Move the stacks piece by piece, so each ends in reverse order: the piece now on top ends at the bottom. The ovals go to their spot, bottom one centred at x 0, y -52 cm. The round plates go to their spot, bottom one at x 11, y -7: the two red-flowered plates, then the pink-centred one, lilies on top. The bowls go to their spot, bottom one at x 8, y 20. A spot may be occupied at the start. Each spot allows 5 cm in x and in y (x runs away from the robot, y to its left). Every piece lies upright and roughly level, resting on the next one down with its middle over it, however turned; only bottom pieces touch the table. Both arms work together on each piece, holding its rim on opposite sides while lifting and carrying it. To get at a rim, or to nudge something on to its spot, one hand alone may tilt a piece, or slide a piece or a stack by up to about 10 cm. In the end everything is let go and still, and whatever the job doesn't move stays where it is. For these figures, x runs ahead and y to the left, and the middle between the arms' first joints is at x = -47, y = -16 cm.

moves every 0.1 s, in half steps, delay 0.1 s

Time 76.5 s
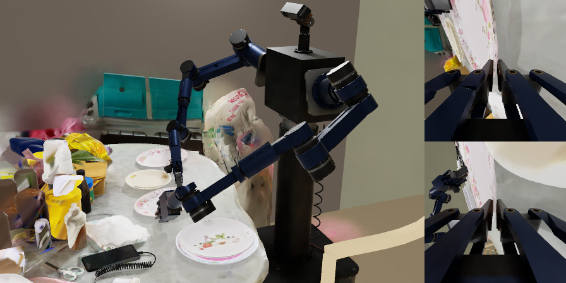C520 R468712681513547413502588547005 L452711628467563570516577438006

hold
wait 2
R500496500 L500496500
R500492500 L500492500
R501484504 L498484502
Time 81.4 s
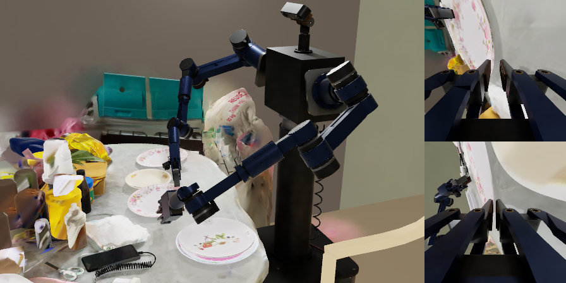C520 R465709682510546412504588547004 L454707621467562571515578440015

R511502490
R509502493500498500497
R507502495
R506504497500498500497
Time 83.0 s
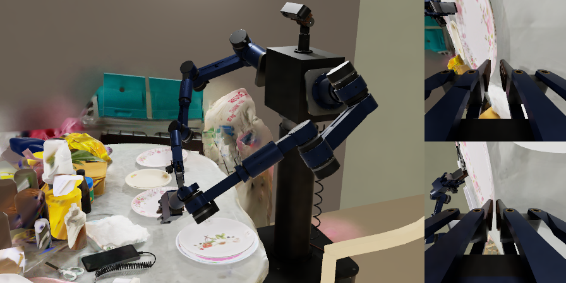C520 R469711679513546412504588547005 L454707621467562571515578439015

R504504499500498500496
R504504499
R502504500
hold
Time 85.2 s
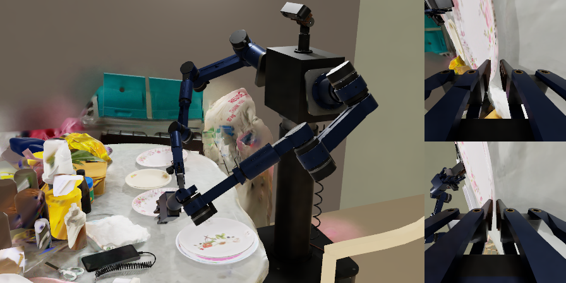C520 R470712679514546412504588547005 L451710626465560572510579439015

L499502504
L499502504
L499504504
L499504504
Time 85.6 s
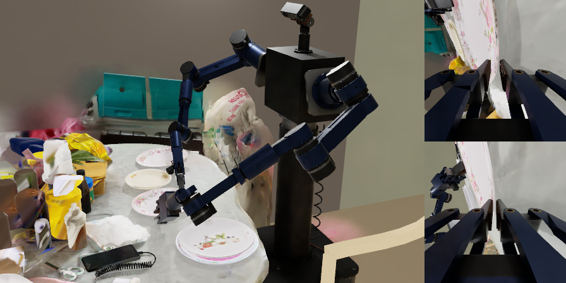C520 R470712679514546412504588547005 L451710627465560572510579439015

L499502504
L499502504
L499504504
L499504504
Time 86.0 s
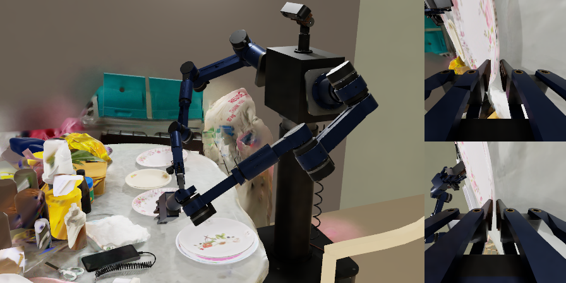C520 R470712679514546412504588547005 L451711628465560572510579439015

hold
hold
L500500498500500500485
L500500500500500500485
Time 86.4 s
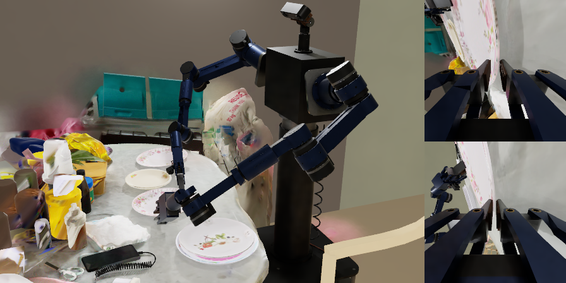C520 R470712679514546412504588547005 L451711628465560572509579439012

L500500500500498500492
L500500500500498500492
L500500500500500500492
hold
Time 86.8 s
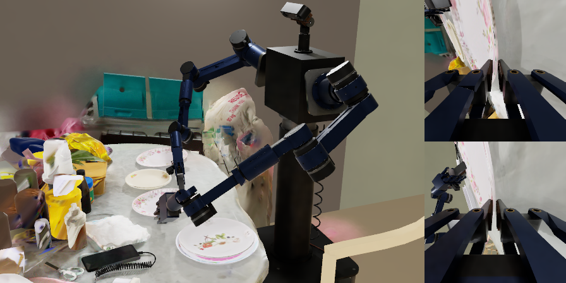C520 R470713679514546412504588547005 L451711628465560572509578439009

hold
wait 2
R500490500 L500490500
R500480500 L500480502
R499476508 L499476506502500498492
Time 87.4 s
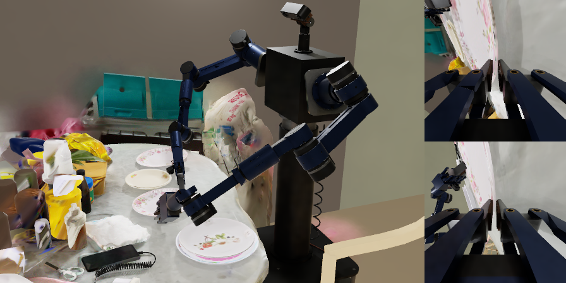C520 R470711679514546412504588547005 L451710628465560572509578439008

R498476512500500498495 L498476512
R498476514 L496476515
R497480519502502498495 L496478517500498498492
R497482521 L497482521
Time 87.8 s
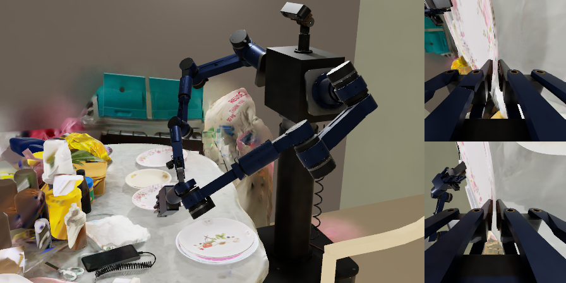C520 R470707682514546412505588547005 L451706630466560572510579439008

R497482521 L497484523
R497484523502502498495 L497486523
R496488527 L498488525502498498492
R496490527 L498490525
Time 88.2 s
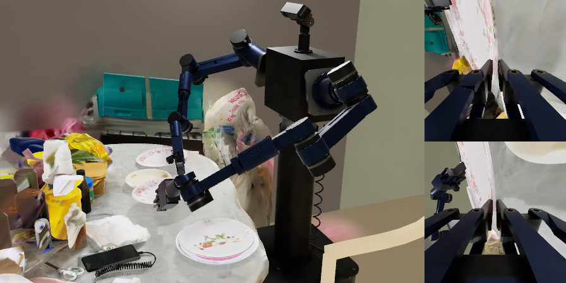C520 R469703687513547413507587548005 L450703635465561572512579439008

R496492527502502498495 L496492527
R496494527 L496494529500498498492
R494494527 L496494529
R496498529 L496496527
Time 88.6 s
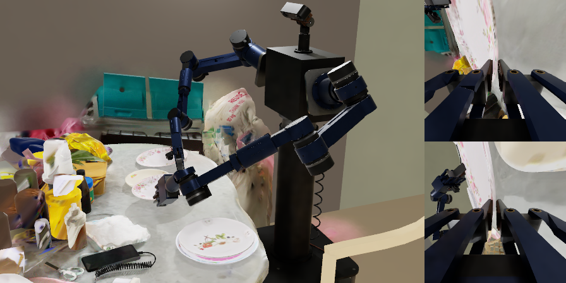C520 R468702692513548413508587549005 L449701640465561571513578439008

R496500529 L496498529
R496500529 L498500529500500498492
R496500529502500500495 L498500529
R496500529 L496500529
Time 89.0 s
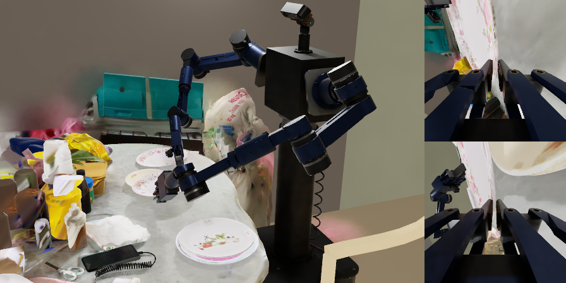C520 R468701698513548413508587549005 L449701646466561571514578439008

R496500527 L496498529
R496500529502500500495 L496498529
R496500529 L496500529498500498492
R496500527 L496500529
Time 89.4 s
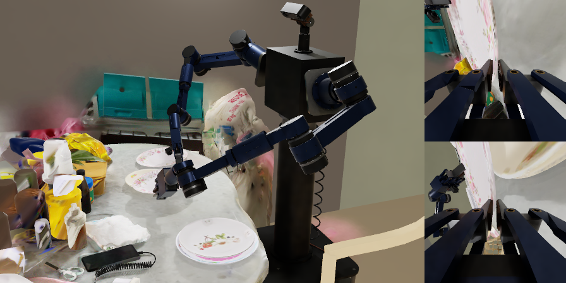C520 R467701705513549414508586550006 L448701653466562571514578439008

R496500527502500500495 L496498529
R494500529 L498500529
R496500529 L498500529
R496502529502500502495 L496500529
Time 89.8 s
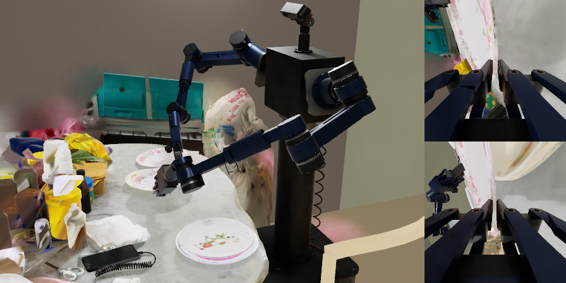C520 R466701710513550414508586551006 L447701658466562570515577438008

R496502529 L496500529
R496500529 L498500529498500498492
R496500529502500500495 L498498529
R494500529 L497498531
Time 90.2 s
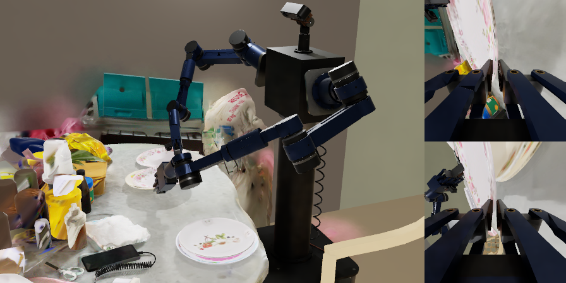C520 R465701716513551415508585552006 L446701664466563570515577438008

R494500527 L496500529
R496500527502500500495 L498500529
R496500529 L498498529498500500492
R494500529502500502495 L498500529
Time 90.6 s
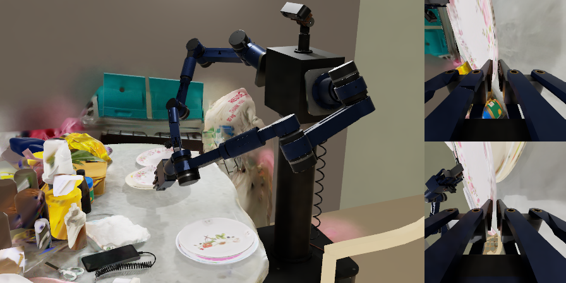C520 R465701722513551415508585553006 L446701670466564569515576437008

R494502529 L498500529
R496502529502500500495 L498500529500500498492
R494500529 L498500529
R494500529502498500494 L496498529498498500492
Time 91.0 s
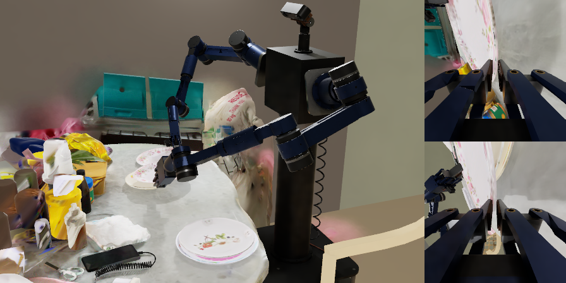C520 R464701727514552416508584554006 L445701675466564569516576437008

R494502529 L498500529
R496500527502500502494 L498498529
R496500527 L498500529
R494500529502498500494 L498500529498500498492
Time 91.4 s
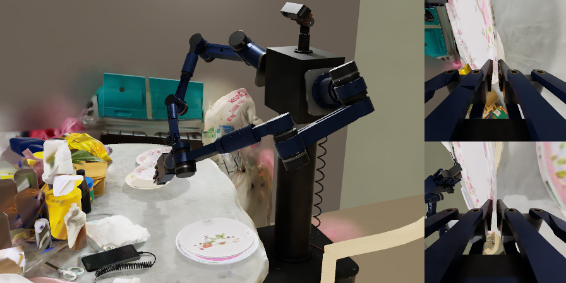C520 R463701733514554417507583555007 L445701681466565568516575436008

R494502529 L498500527
R494500527 L498498529
R494500529502500502494 L498500529500498500492
R494500529 L498500529
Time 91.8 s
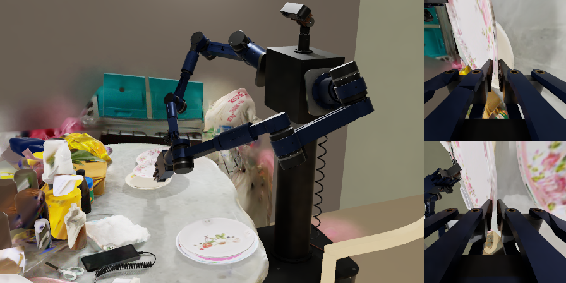C520 R462701739515555417506583556007 L444701687466566567518575436008

R494500527502498500494 L500500528
R494502529 L498500527498500500492
R494502529 L498500527
R494500529502498502494 L498498529498500500492
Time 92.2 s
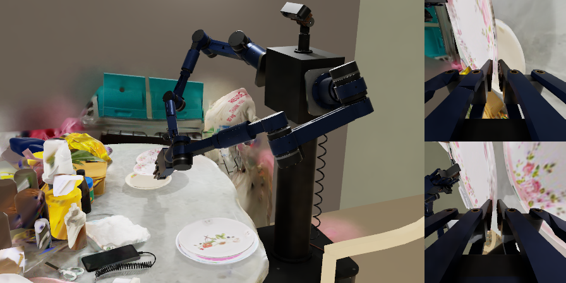C520 R461702746515555418506582557007 L444701693465566566519574436009

R494500527 L500500528
R494500527 L500500528498498500492
R496500529502498500494 L500500528
R494500529 L498498529
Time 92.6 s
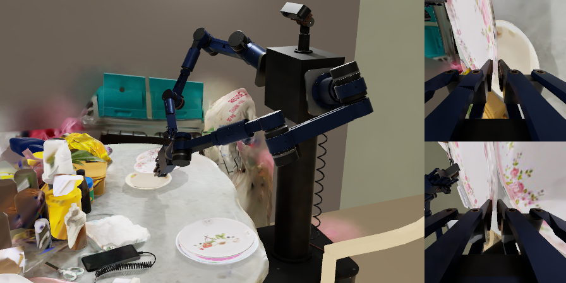C520 R460702751516556419504582558007 L444701698465567565520574435009

R494500527 L498500529
R494500527502498500494 L498500529500498500492
R494502529 L500500528
R494502527 L500500526
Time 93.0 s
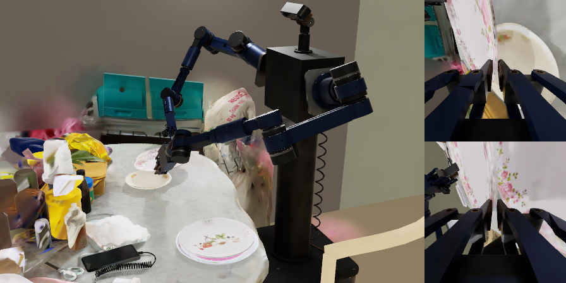C520 R459702757518557420504581559007 L443701704464567565521574436009

R494500529500498502494 L500500526498498500492
R494500529 L500500528
R494500527502498500493 L500498528
R494500527 L500500528
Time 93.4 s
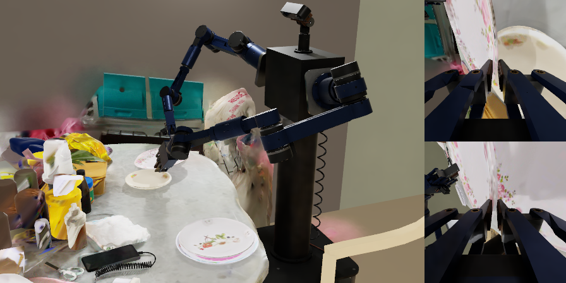C520 R458702763519558421503581559007 L443701710463568564522573436009

R494500527502498500493 L498500529498498500492
R494500527 L498500529
R494500527500498500493 L500498528
R494500529 L500500528500498502492
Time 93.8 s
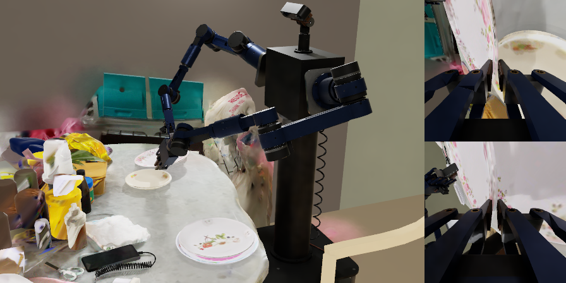C520 R457702768520558421502580560007 L442701715462568563524573435009

R494502529500498502493 L500500528
R494502529 L500500528
R494500527500498500493 L500500528500498500492
R494500527500496500493 L500500528
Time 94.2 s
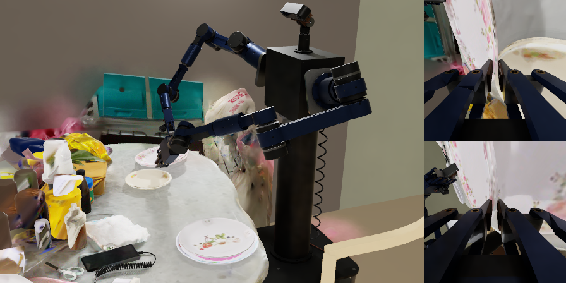C520 R456702774521558421501580560007 L442701721461568562524573436009

R494500527 L500498526
R494500527502498500493 L500500528498498500492
R494502527 L500500528
R494502527500498500493 L500500530
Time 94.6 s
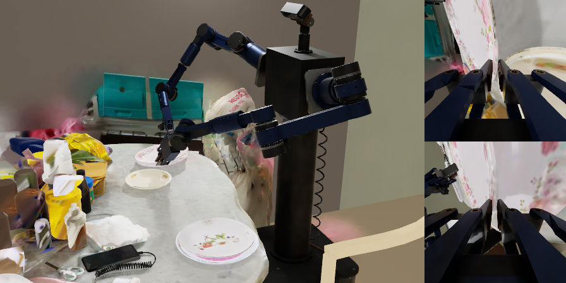C520 R454702780522559422499580560007 L442701726460568561526573436009

R494502529 L500500528500498500492
R496500527500496500493 L502500528
R494502527 L500502528
R492504527 L500504528500498502492
